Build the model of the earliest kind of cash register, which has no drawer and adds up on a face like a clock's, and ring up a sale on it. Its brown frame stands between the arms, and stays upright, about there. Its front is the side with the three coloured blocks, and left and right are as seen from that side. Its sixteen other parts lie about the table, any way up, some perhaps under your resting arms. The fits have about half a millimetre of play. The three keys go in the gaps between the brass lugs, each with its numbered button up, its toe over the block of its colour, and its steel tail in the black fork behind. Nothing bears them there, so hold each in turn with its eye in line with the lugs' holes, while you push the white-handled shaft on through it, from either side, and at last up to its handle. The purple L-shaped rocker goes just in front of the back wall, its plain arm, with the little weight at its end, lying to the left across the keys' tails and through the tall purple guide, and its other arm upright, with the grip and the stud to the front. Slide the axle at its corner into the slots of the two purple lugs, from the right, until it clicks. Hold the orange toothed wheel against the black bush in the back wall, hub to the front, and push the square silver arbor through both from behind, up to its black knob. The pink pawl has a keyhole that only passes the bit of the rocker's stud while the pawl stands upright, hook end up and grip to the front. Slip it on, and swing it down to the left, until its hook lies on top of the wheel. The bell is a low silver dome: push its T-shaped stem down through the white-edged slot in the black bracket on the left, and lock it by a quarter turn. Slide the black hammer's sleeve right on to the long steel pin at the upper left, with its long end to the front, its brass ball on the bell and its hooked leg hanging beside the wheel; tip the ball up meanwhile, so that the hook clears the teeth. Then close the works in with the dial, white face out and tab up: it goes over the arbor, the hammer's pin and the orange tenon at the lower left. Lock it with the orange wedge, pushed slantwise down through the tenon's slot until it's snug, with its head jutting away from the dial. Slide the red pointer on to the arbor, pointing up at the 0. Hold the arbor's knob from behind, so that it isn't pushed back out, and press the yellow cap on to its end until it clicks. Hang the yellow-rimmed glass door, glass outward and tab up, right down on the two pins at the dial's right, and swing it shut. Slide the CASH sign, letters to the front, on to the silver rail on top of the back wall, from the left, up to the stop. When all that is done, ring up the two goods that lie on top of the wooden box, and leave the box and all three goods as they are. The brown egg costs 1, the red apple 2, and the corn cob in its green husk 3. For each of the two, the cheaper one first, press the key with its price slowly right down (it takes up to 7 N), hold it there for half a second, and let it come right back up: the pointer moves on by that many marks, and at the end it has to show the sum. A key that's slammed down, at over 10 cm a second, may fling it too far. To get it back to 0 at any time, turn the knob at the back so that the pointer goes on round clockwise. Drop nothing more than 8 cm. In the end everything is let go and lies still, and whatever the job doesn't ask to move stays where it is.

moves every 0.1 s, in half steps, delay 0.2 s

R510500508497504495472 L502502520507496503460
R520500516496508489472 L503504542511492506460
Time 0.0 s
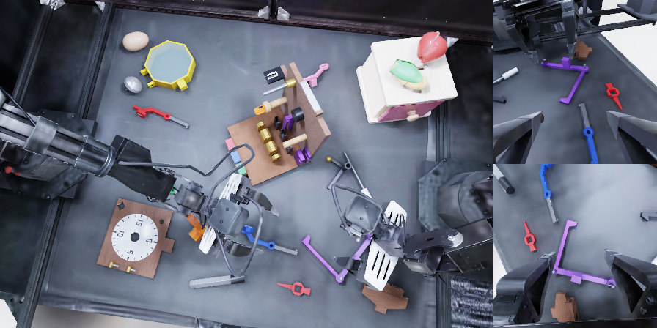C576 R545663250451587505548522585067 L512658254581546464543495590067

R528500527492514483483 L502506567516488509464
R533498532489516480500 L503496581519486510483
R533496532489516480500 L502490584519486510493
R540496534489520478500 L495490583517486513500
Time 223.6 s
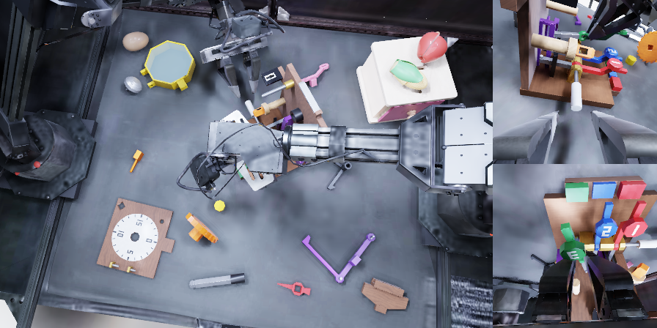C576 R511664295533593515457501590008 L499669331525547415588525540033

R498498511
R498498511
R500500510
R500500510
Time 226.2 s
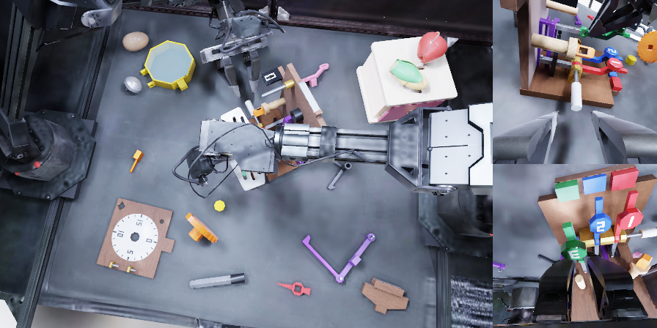C576 R511663295539591514472497596008 L499669331525547415588525540033

R501510496
R499510496
R501510496
R499508494
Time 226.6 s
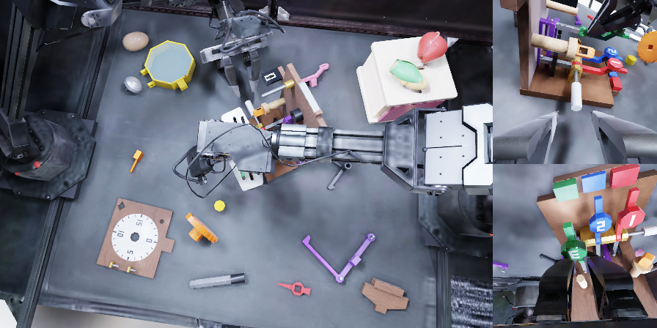C576 R511663295540590514474497596008 L499669331525547415588525540033

R499504496
R499502496
R499500496
hold
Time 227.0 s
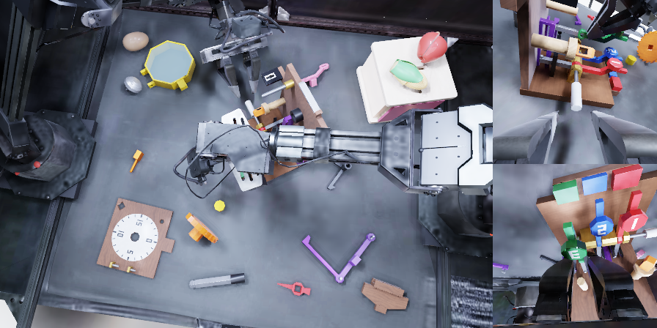C576 R511664295541590514474497597008 L499669331525547415588525540033

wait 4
R502498502
hold
hold
R502502502
R502506502
R500506500
R502508500
R502512500
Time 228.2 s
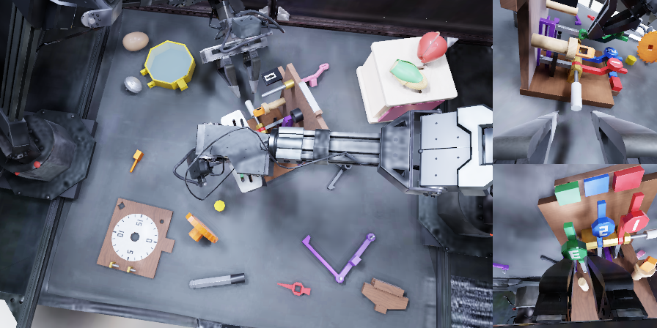C576 R511664294541590514474497596008 L499669331525547415588525540033

R502512500
R506516501
R506514499
R506516499
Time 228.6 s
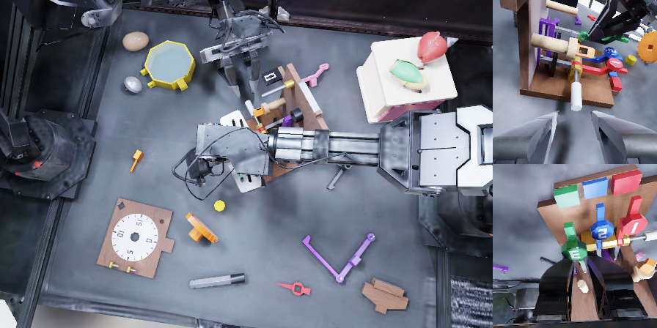C576 R510665294540590514474496596008 L499669331525547415588525540033

R506516499
R506516501
R506516501
R506512501
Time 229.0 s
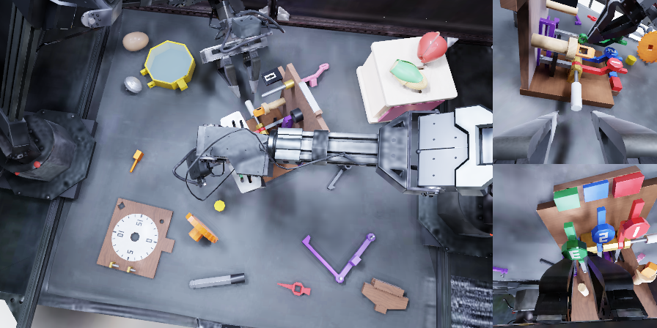C576 R510666294540591514474496596008 L499669331525547415588525540033

R508512498
R506510501
R506510499
R508512500
R508512500
R506510499
R504506501
R504506501
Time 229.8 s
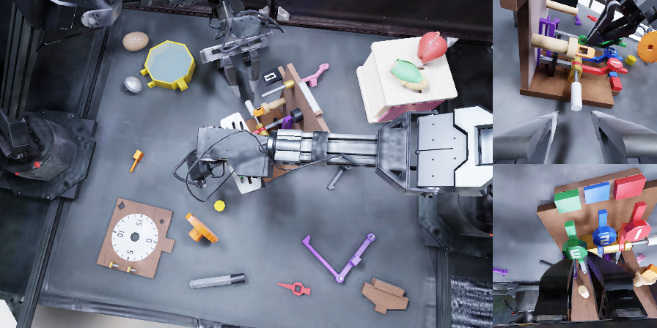C576 R510667294540590515473496596008 L499669331525547415588525540033

R504506501
R504506501
R504504499
R500494498
R500496498
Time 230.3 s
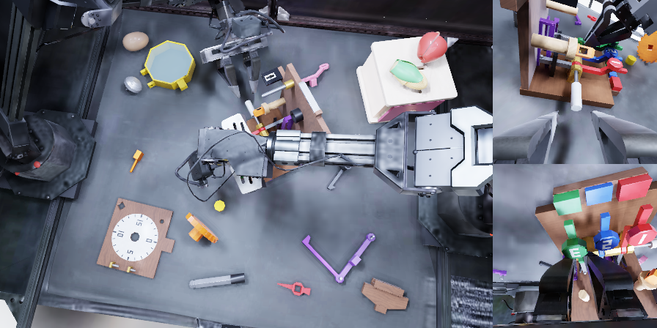C576 R511669294541590514474497596008 L499669331525547415588525540033

R500496498
R500494498
R500494498
hold
R500496498
R500496498
R498496498
R500494500
R500494500
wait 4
R500502498500498500493
R498508498502498498493
R500512498
R498516500503498495493
R498520498505496493493
R498524498505496493493
R495522497503496495493
R493518497
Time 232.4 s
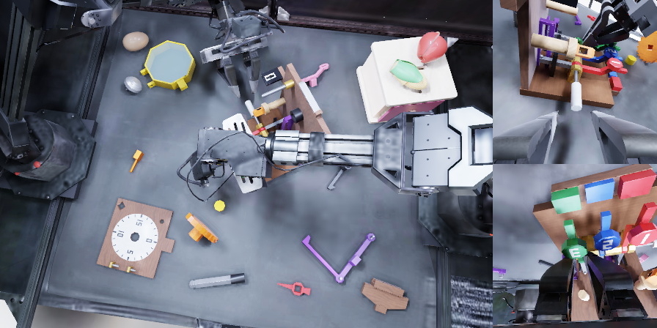C576 R512669295544589515474496596008 L499669331525547415588525540033

R493516497
R493514497
R493514497502498500514
R493514495502496500510
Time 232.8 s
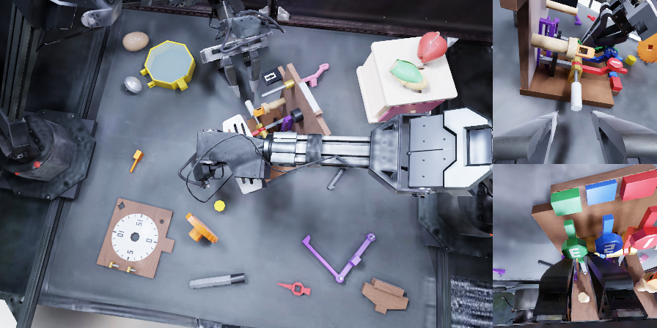C576 R512670295545588516473496596008 L499669331525547415588525540033

R495512497502498500506
R497506505
R498502509
R498500509
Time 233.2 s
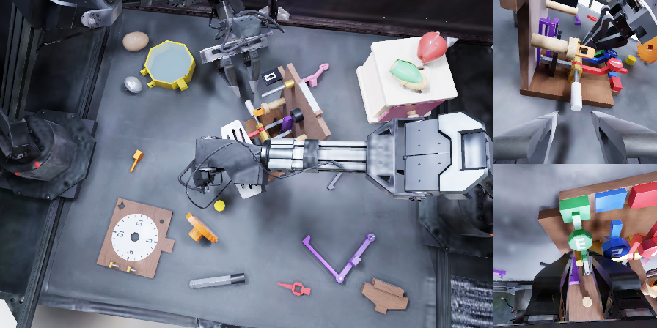C576 R511671293545588517472496596017 L499669331525547415588525540033

R497502507496496509500
R495504503491492516500
R496502501488488521500
R497496503487488523500
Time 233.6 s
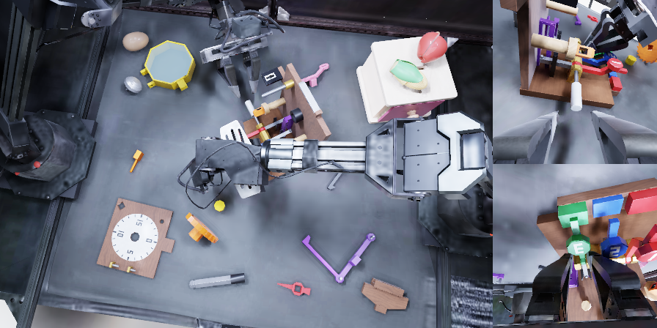C576 R510673293542589517470496595017 L499669331525547415588525540033

R498496500487488523500
R498498500487488523500
R498496498487488525500
R497498497485488524500
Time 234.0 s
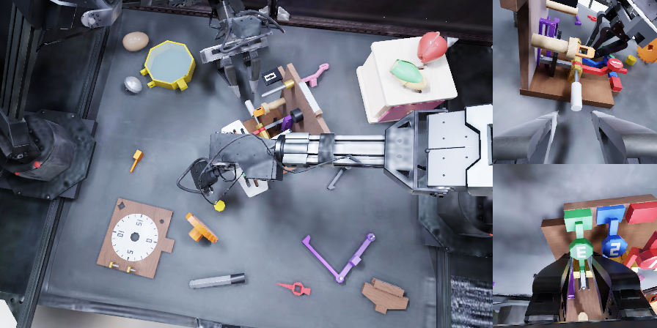C576 R509675293529595513463499593017 L499669331525547415588525540033

R500494502491494516500
R503494503495498507500
R505492503
R507492503
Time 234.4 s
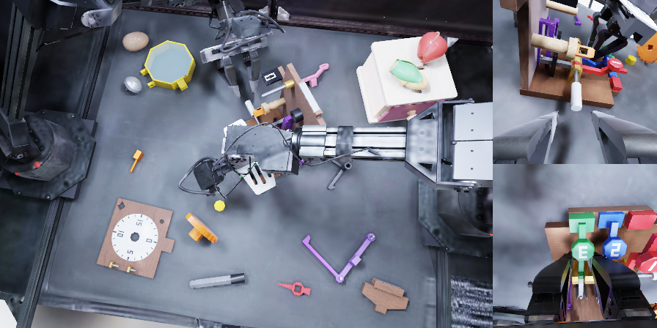C576 R508675292517598508457500590017 L499669331525547415588525540033

R507492503
R507494503
R503492503
R502494502
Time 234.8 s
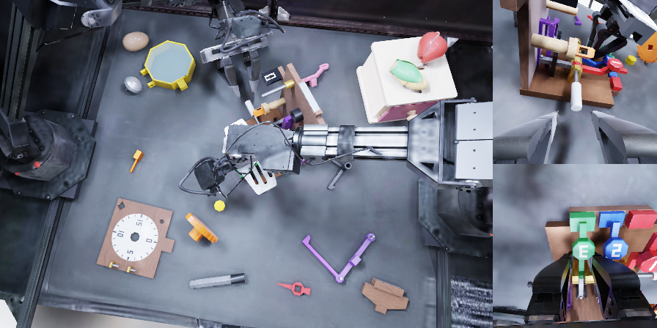C576 R508675292517598507457501590017 L499669331525547415588525540033

hold
hold
hold
hold
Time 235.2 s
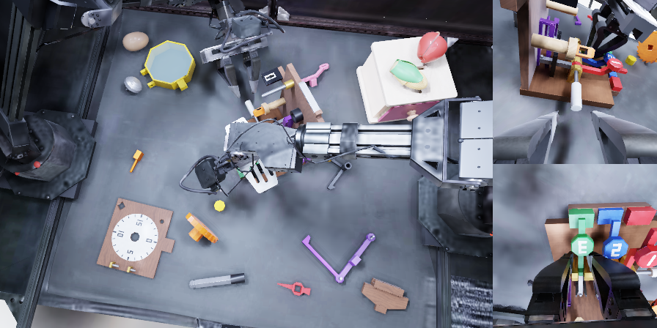C576 R508674293517598507457501590017 L499669331525547415588525540033

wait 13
R502504502
R505504503
R506504507498502500500
R506504507
R504502507
R501502504
hold
